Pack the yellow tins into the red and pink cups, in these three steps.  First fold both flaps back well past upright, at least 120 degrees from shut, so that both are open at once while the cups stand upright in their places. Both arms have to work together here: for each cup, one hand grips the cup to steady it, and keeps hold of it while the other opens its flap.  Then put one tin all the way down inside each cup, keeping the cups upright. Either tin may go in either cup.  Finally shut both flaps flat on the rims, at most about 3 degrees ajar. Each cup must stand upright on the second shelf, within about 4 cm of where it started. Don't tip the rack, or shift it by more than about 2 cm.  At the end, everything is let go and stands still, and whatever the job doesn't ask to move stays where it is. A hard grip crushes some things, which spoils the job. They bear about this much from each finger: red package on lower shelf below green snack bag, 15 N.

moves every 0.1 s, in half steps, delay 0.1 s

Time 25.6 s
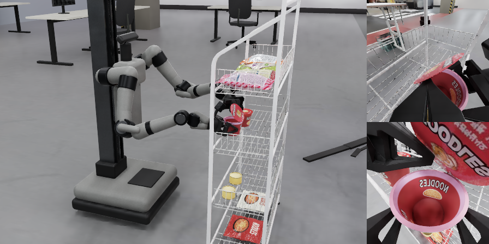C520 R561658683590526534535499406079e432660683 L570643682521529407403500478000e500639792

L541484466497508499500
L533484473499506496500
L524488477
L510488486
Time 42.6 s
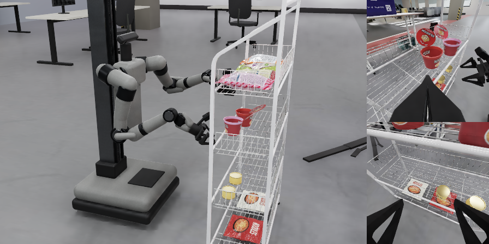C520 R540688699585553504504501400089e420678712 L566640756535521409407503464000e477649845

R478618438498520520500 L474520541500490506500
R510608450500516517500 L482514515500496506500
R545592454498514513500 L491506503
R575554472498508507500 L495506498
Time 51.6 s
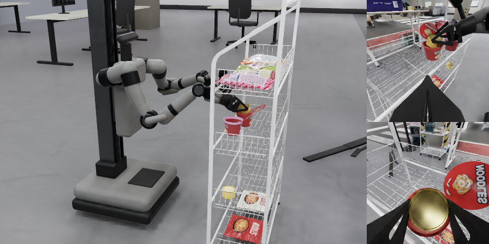C520 R579644714587546519521501402062e462652704 L563642761539522411408500460000e470652848

R505498502493500522490
R504512501492500530490
R505504502493500524490
R504494505496498512490
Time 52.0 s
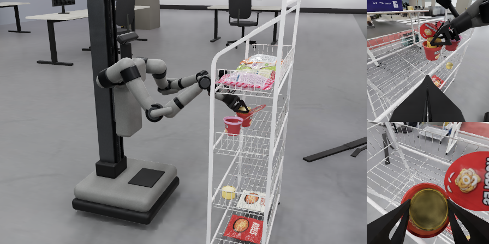C520 R579646713579559516520501402062e467645703 L563642761539522411408500460000e470652848

R501508502496500514490
R502516499495500517490
R501506502496500508490
R501494502
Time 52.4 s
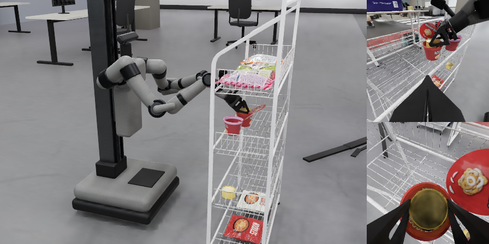C520 R580648714574565516520501402062e470641703 L563642761539522411408500460000e470652848

hold
hold
hold
R497498499498500501514
R498498501498500501508
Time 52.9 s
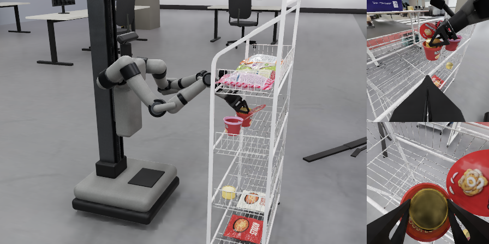C520 R580648714574565515520500402065e470641703 L563642761539522411408500460000e470652848

R498500501500500500507
hold
hold
hold
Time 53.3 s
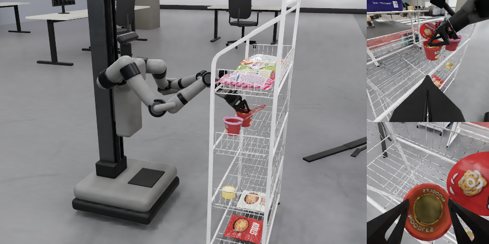C520 R580647714574565515520500402069e470641703 L563642761539522411408500460000e470652848

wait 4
R494490500502500493500
R488482502504500486500
R475482496505500477500
R463488485505502473500
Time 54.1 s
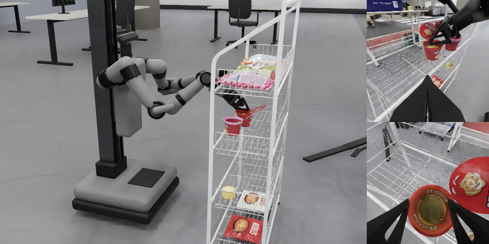C520 R577642715582555518522500402069e463649703 L563642761539522411408500460000e470652848

R423498474507502470500
R392498470507502470500
R389536462504504482500
R401572452501506496500
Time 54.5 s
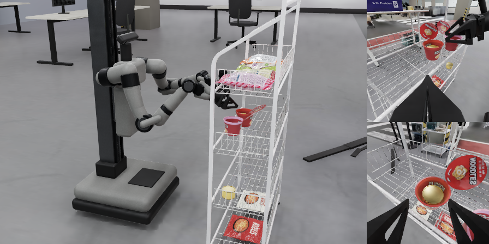C520 R560641712590538520521499402069e448662701 L563642761539522411408500460000e470652848

R409594453499504504500e379548475
R412592455499504504500e378536477
R425594444500510506500
R436600433500516511500
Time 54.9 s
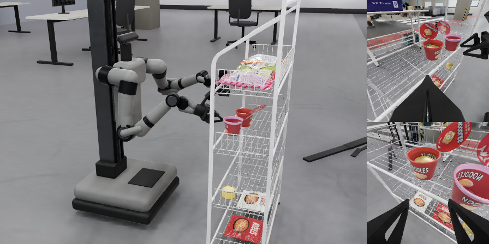C520 R542662699590542514515501401069e426672699 L563642761539522411408500460000e470652848

R453598427500520513500
R464592421500524513500
R470592415501526515500
R472596408501528515500e473502503
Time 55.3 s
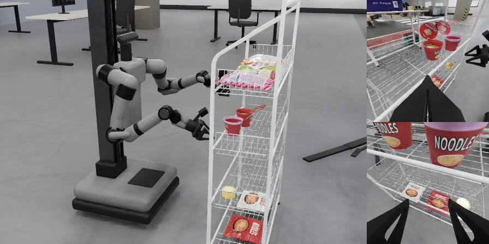C520 R535678687587549503502502400069e416675701 L563642761539522411408500460000e470652848

R471596411501528515500e480500503
R470592413501528515500
R469592411499528515500
R471592411501528515500
